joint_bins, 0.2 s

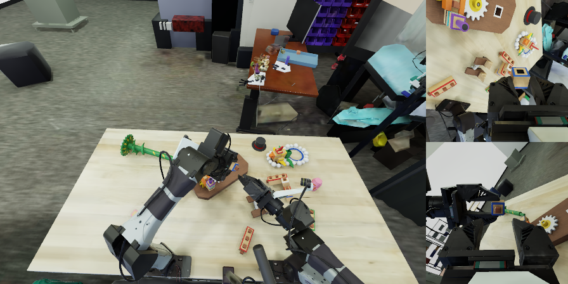R joints 31 41 20 25 -11 51, 268 -38 265, 74 67 6, 47 -44 -77, 59. L joints -34 84 95 -61 7 -91, 310 10 276, 44 -46 -77, 66 -41 63, 31. Camera -58 76 865, 63 1 -78, 4 -100 2

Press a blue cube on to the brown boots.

128 128 128 128 128 128 163 128 127 127 128 129 127 0
